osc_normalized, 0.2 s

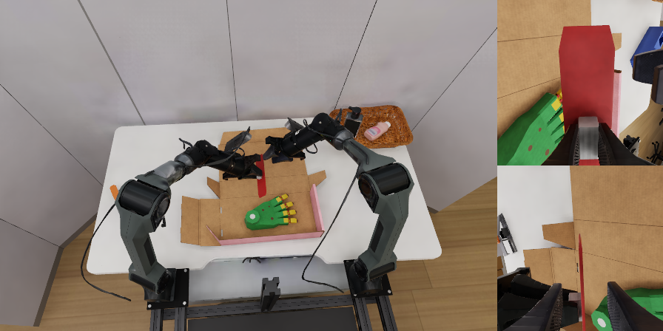R 356 -50 187, 0 67 -74, -1 -74 -67, 33. L 313 -3 163, 2 -73 -68, 1 -68 73, 13. Camera -147 23 1051, 48 0 -88, -4 -100 -2

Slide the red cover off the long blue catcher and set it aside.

[0.002, 0.022, 0.003, -0.009, -0.002, 0.009, 0.35, 0.000, 0.000, 0.000, 0.000, 0.000, 0.000, 1.00]
